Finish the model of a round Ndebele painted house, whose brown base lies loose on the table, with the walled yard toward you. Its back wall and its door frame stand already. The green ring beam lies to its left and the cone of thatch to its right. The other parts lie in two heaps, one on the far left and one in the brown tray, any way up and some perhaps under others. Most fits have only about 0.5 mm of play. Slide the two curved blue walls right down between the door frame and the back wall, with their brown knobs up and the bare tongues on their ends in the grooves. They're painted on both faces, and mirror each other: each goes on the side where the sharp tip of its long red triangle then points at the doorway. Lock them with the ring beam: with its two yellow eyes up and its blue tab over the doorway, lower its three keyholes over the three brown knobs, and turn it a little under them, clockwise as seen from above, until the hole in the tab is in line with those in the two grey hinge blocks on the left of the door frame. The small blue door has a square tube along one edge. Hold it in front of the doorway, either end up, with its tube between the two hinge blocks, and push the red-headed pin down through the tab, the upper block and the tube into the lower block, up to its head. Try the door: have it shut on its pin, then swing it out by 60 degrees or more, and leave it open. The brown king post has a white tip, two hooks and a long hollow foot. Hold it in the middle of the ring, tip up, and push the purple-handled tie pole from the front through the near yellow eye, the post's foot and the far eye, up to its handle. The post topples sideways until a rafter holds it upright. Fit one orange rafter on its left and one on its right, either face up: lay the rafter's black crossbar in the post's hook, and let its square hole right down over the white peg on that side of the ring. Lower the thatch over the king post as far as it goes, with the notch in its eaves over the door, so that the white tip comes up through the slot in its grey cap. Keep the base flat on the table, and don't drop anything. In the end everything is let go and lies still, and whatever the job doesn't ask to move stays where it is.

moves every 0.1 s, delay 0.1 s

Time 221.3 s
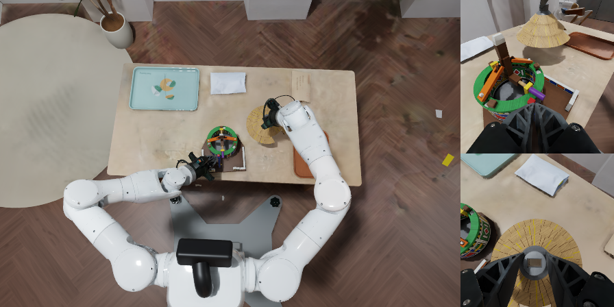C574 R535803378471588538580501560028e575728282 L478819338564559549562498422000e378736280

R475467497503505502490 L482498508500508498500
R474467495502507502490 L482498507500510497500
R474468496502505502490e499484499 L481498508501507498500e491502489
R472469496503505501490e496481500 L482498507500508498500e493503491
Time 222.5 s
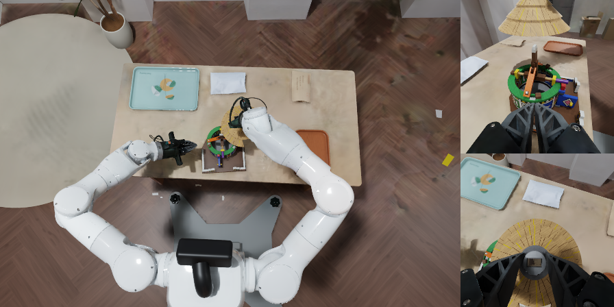C574 R506781367487587547596500527028e569713284 L456812351585548523527499404000e375735277

R468492490501508500490 L486499507500508498500
R470495492501509501490 L488499506500509498500
R471497491501506501490 L489500506500507498500
R482495496502504500490 L494502502499504498500
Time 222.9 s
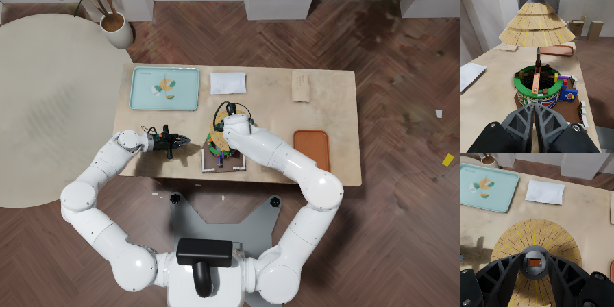C574 R496781363493588548599500516028e562710287 L450810355588545515517500401000e378737280

R484497497502503500490 L496502500499504499500
R484498497501504501490 L497501499499505499500
R484499495500503501490e493508506 L498501500499504498500e505509504
R487498497501502501490e495509506 L498502499499503499500e504509503
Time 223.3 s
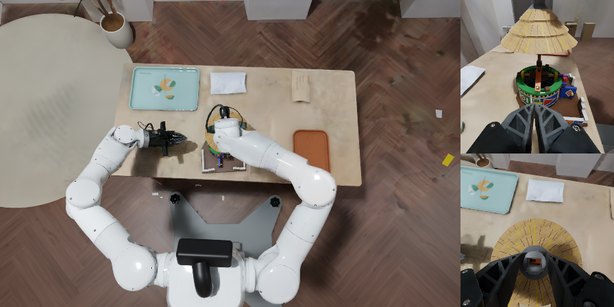C574 R492782361496587548599499511028e558710289 L448810356589544511513500401000e380739282

R487498498501502502490 L499503498499503499500
R490497499 L501502498
R490498499501502501490 L501503497499503499500
R490498499501503501490 L501502497499503499500
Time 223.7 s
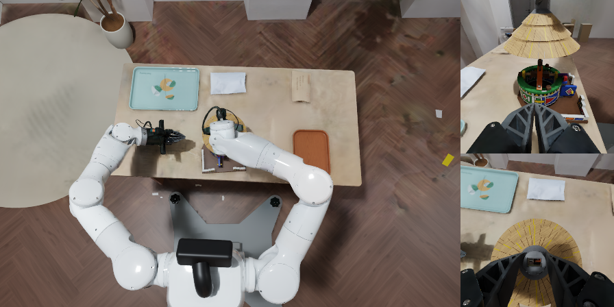C574 R489783360497587549600499508028e557713291 L446809357590543509509501400000e381741284

R489499498e496508504 L500502498499503499500
R492497500e499509503 L502502497
R494496500 L503503496
R497495502 L504503495
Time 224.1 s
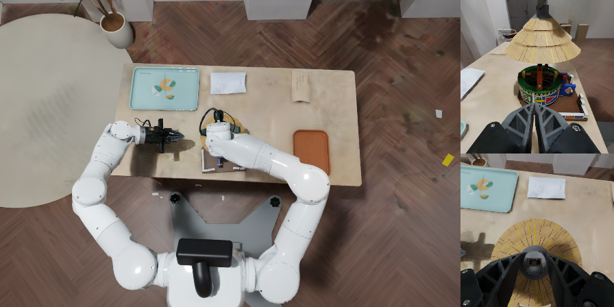C574 R487784359498587548600499507028e555715292 L445809358590543508508501400000e382742284

R497495502 L504502495
R496495501 L504502495
R497494502 L504502495
R498496501 L503502496
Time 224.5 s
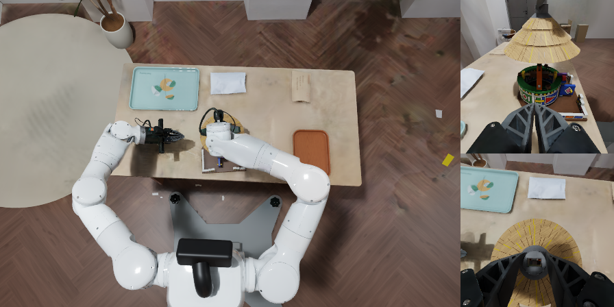C574 R487784360497587549600499507028e556715292 L445809358590542507507500400000e383742285

R498497501 L502502498
R498498500 L501501499
hold
hold
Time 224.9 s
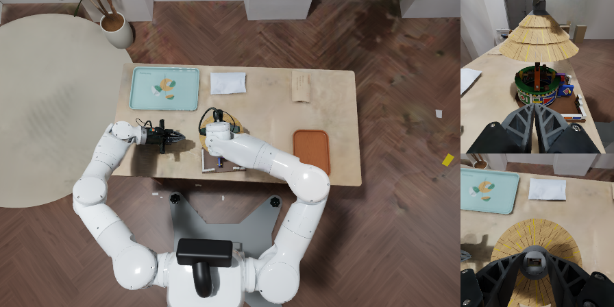C574 R486783360497587549600500506028e555715292 L446810357591542506507500400000e383742285

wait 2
R500505501
R500510501
R501520500
R501525500
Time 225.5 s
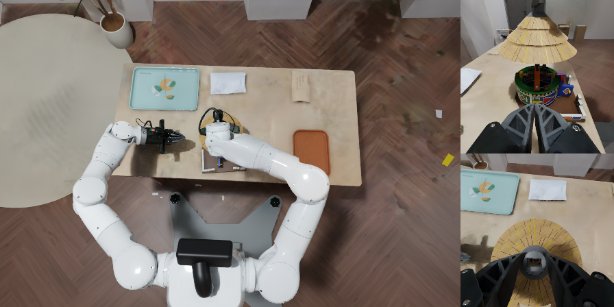C574 R486785360497587550600500506028e555716292 L446810357591542506507500400000e383742285

R501519499
R501516499e501513502
R501515500499501501490e501514502
R501516499
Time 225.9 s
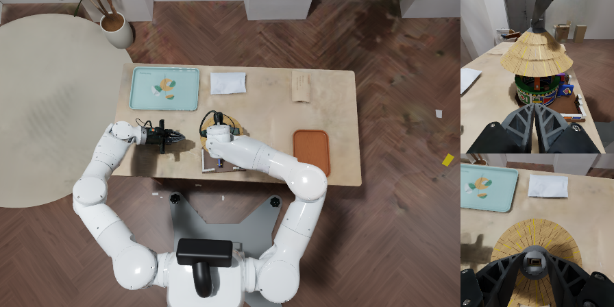C574 R486792360497587550600500506028e555720293 L446810357591542506507500400000e383742285

R501511501
R501510500
R501510499
R501510499
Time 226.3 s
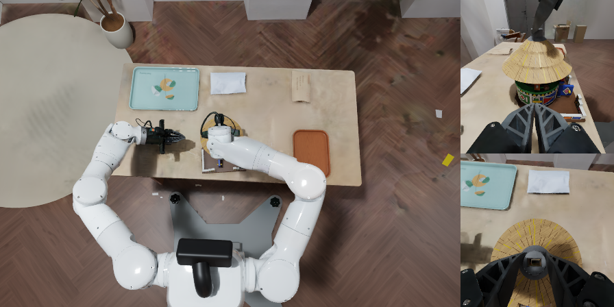C574 R486796361497587549600501505028e555723293 L446810357591542506507500400000e383742285

R501509500
R500508500
R500508499
R500506499
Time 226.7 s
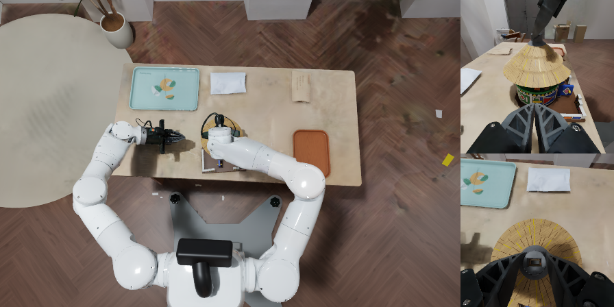C574 R486798361497587549600501505028e555724294 L446810357591542506507500400000e383742285

R501504499
R500502499
R500502499
R501502499
R501502499
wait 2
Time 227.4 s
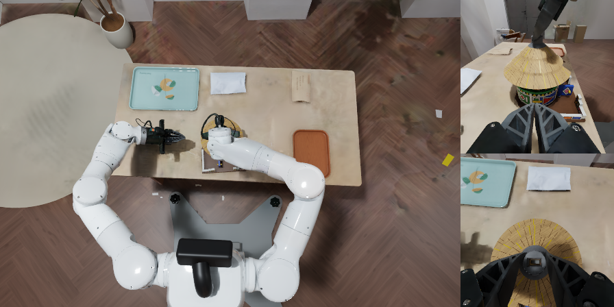C574 R486799360497587549600501506028e555724294 L446810357591542506507500400000e383742285

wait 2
R500501500500500500505
R500502500
R500503500
R500504500
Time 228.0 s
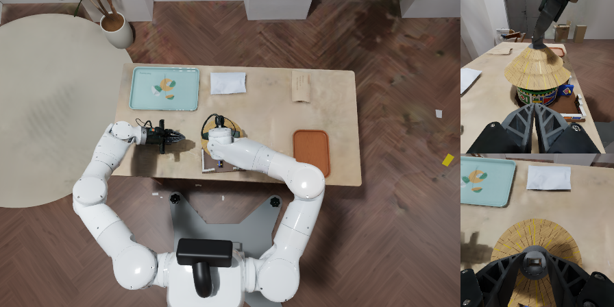C574 R487800360497587549600501506028e555725294 L446810357591542506507500400000e383742285

R500505500
R499505500
R499504500
R499504501
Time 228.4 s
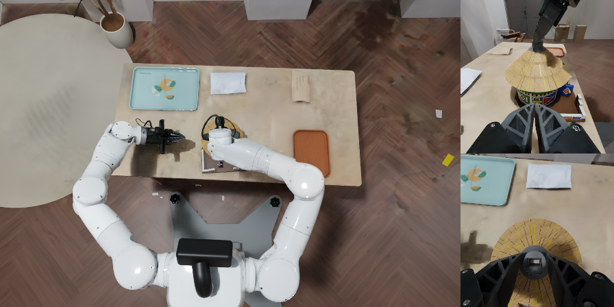C574 R487802360497587549600501506028e555725294 L446810357591542506507500400000e383742285

R500503501
hold
hold
hold
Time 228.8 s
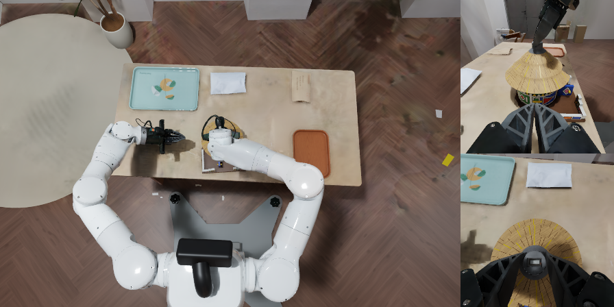C574 R487803360497587549600501506028e555726294 L446810357591542506507500400000e383742285

R499502500
R500504500
R500508500
R500509500
R500508499
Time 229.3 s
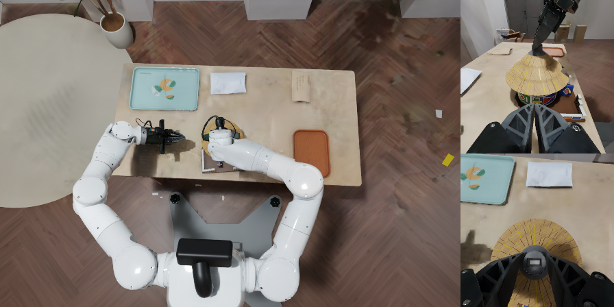C574 R487805360497587549600501506028e555727294 L446810357591542506507500400000e383742285

R500507500
R499507500
R500507500
R500506500
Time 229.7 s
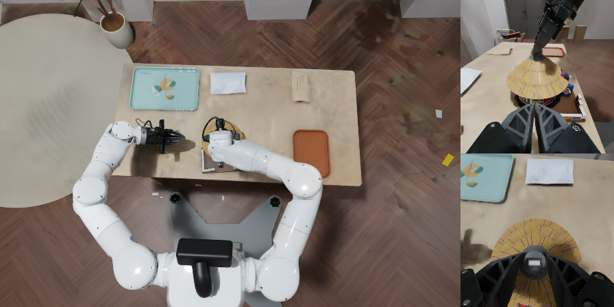C574 R487808360497587549600501506028e554728294 L446810357591542506507500400000e383742285

R500504500
R500502500
hold
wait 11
R500501499500500499514
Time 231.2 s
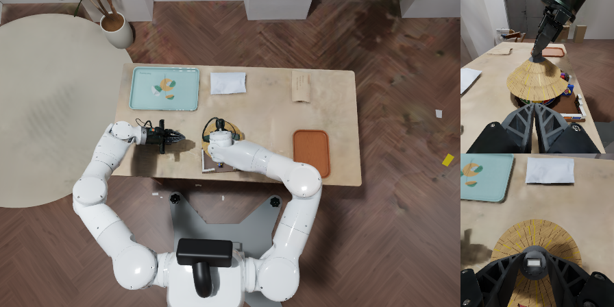C574 R486808361497587549600501506028e554729294 L446810357591542506507500400000e383742285

hold
R499500500500499500496
R499498501500500501490
R500498501500500500494
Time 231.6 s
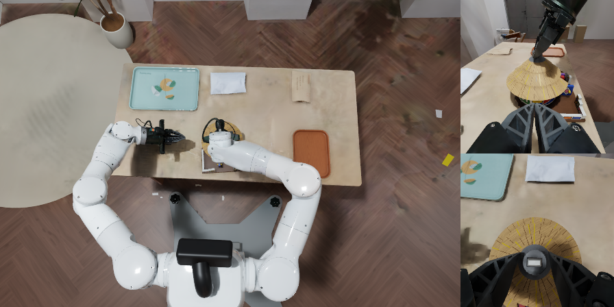C574 R487809360497587548600500506033e554729295 L446810357591542506507500400000e383742285

hold
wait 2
R499499500500500500505
R499499500500500500505
R499497498500500500509
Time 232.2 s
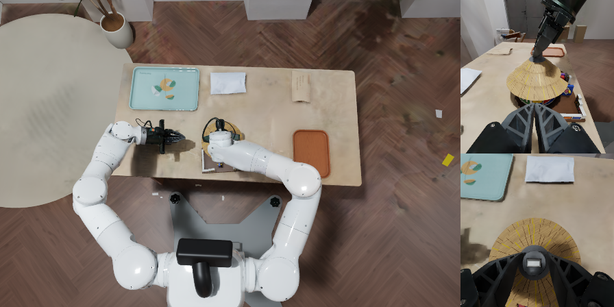C574 R487809360497587548600500506033e554729294 L446810357591542506507500400000e383742285

R500494497500500500506
R501488493500500501506
R504484491
R510479490
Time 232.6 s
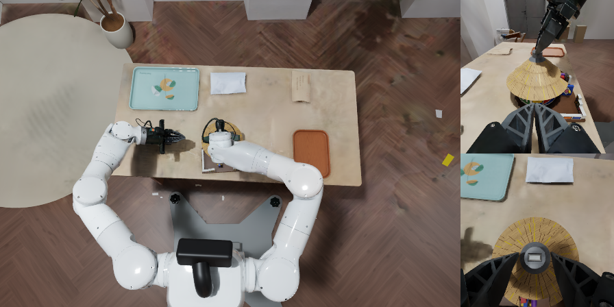C574 R487805358497587548600501506042e557726293 L446810357591542506507500400000e383742285

R516476490
R526474492
R532474492
R527481495e526498485
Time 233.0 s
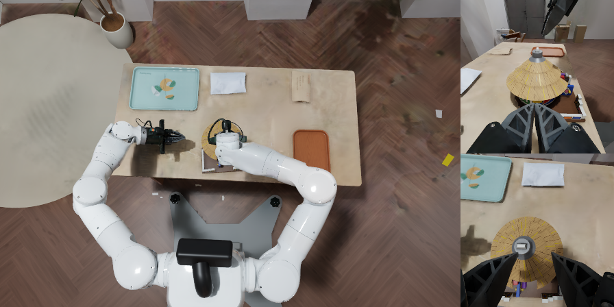C574 R497795354497588548600501506042e565722289 L446810357591542506507500400000e383742285

R517488497e517503490
R511494497
R510496497
R509496498
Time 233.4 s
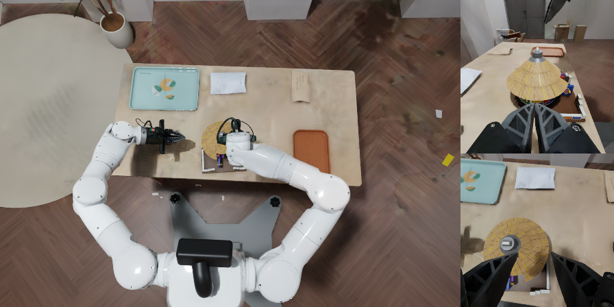C574 R503791353497587549600501506042e571722285 L446810357591542506507500400000e383742285

R506496499
R505497499
R506497498
R507496498
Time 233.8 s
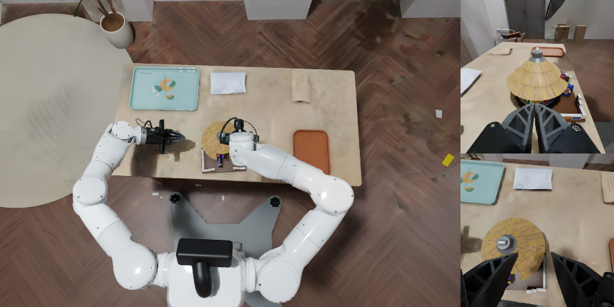C574 R505790353497587549600501506042e573721283 L446810357591542506507500400000e383742285

R506497499
R503498499
hold
hold
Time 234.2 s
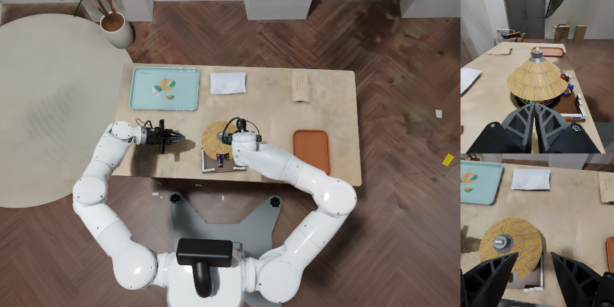C574 R506789353497587549600501506042e574721282 L446810357591542506507500400000e383742285

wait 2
L500500500500500500540
L500500500500500500540
L500500500500500500529
L500500500500500500509
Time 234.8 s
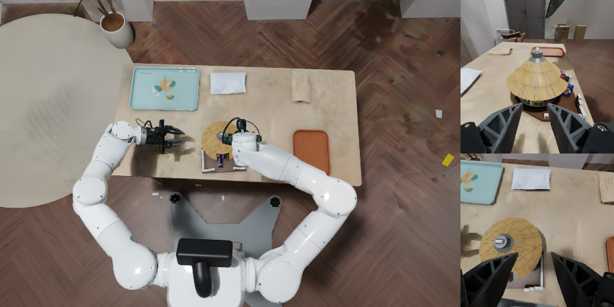C574 R506789352497587548600501506042e574721282 L446810357591542506507500400035e383742285

hold
hold
hold
hold
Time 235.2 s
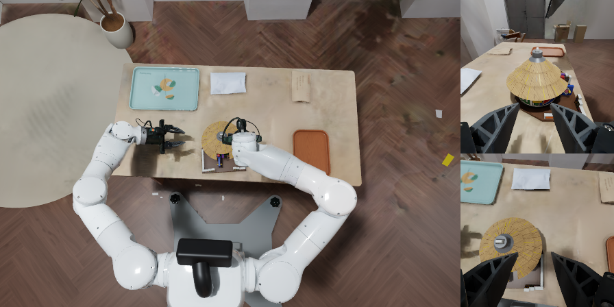C574 R506789352497587548600501506042e574721282 L446810357591542506507500400039e383742285

hold
hold
hold
hold
